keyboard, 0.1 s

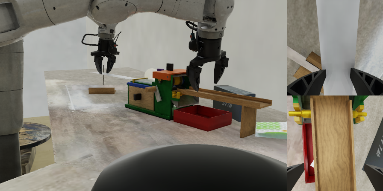R 208 153 981, 2 96 29, 79 -19 58, 89. L -191 173 1474, -10 99 12, -77 0 -64, 44. Camera 294, 0 19 98, 100 0 0

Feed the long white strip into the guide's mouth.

L> d2 s3 x5
